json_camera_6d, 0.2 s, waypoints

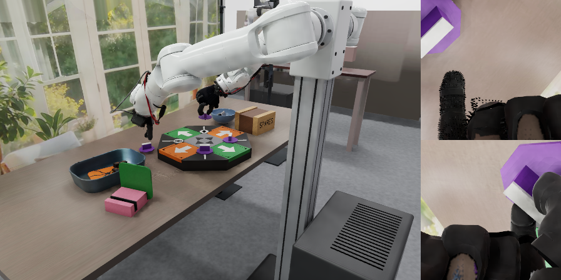R -26 -123 1485, 0 92 39, 100 -2 3, 9, tips 0 -144 190, 7 -147 179, 0 -131 118, 8 -123 102, 20 -127 101. L -262 -15 1306, 6 96 27, -44 -21 87, 34, tips -34 139 191, -17 173 186, -19 132 96, -3 134 89, 8 132 78. Camera 550, 0 -92 -38
{"right": {"position": [-0.026, -0.123, 1.485], "rotation": [-0.031, -0.391, 0.920, 1.000, -0.015, 0.027], "gripper": 0.009, "thumb": [0.000, -0.144, 0.190], "index": [0.007, -0.147, 0.179], "middle": [0.000, -0.131, 0.118], "ring": [0.008, -0.123, 0.102], "little": [0.020, -0.127, 0.101]}, "left": {"position": [-0.262, -0.015, 1.306], "rotation": [-0.897, 0.167, -0.410, -0.438, -0.215, 0.873], "gripper": 0.034, "thumb": [-0.034, 0.139, 0.191], "index": [-0.017, 0.173, 0.186], "middle": [-0.019, 0.132, 0.096], "ring": [-0.003, 0.134, 0.089], "little": [0.008, 0.132, 0.078]}}

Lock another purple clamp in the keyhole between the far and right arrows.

{"right": {"position": [-0.025, -0.115, 1.453], "rotation": [-0.031, -0.394, 0.918, 0.999, -0.016, 0.027], "gripper": 0.000, "thumb": [0.000, -0.144, 0.190], "index": [0.007, -0.147, 0.179], "middle": [0.000, -0.131, 0.118], "ring": [0.008, -0.123, 0.102], "little": [0.020, -0.127, 0.101]}, "left": {"position": [-0.262, -0.015, 1.306], "rotation": [-0.897, 0.166, -0.409, -0.438, -0.215, 0.873], "gripper": 0.036, "thumb": [-0.034, 0.139, 0.191], "index": [-0.017, 0.172, 0.186], "middle": [-0.019, 0.132, 0.096], "ring": [-0.003, 0.134, 0.089], "little": [0.008, 0.132, 0.078]}}
